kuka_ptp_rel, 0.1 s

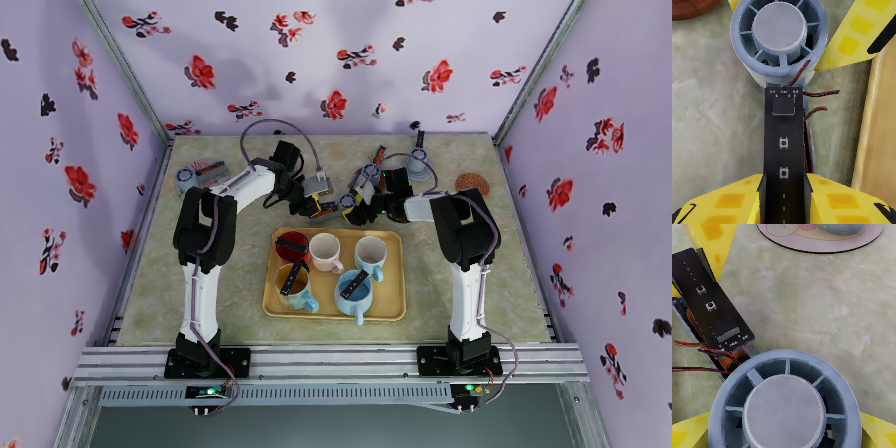R joints 18 123 68 10 -40 -31, 439 -52 41, 33 77 -54, 92 -40 -2, 59. L joints -21 124 93 -38 29 52, 423 49 65, 11 -57 -81, -98 -19 1, 19. Camera -168 2 960, 51 -1 -86, -1 -100 1

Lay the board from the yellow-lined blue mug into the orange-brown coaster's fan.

R: GRIP(18.2)
L: GRIP(0.0)
